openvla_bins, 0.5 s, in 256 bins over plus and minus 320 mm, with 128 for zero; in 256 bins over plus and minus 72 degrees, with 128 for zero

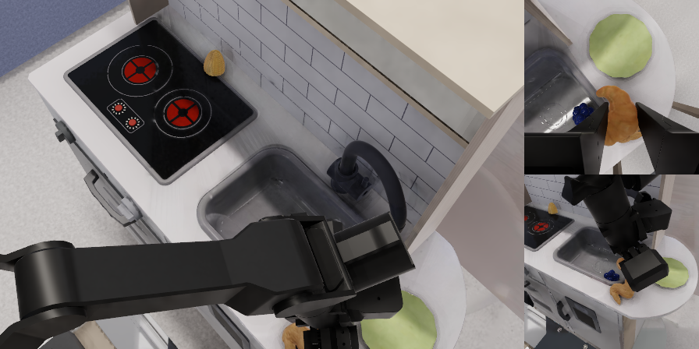R 90 172 664, 32 41 85, 5 89 -45, 26. Camera 795, 0 -46 -89

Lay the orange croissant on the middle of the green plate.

161 135 139 127 106 88 56
